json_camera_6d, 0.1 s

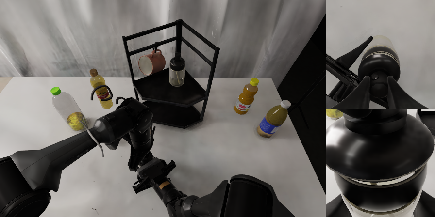R -62 211 695, -49 -32 81, 83 -45 33, 62. L -62 149 611, 2 62 78, 27 -76 59, 22. Camera 717, -3 -62 -79
{"right": {"position": [-0.062, 0.211, 0.695], "rotation": [-0.259, -0.831, -0.492, 0.830, -0.452, 0.327], "gripper": 0.062}, "left": {"position": [-0.062, 0.149, 0.611], "rotation": [-0.964, -0.194, 0.184, 0.266, -0.759, 0.594], "gripper": 0.022}}

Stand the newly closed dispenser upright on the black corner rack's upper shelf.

{"right": {"position": [-0.062, 0.211, 0.695], "rotation": [-0.259, -0.831, -0.492, 0.830, -0.452, 0.328], "gripper": 0.021}, "left": {"position": [-0.061, 0.153, 0.619], "rotation": [-0.964, -0.195, 0.184, 0.266, -0.765, 0.587], "gripper": 0.018}}
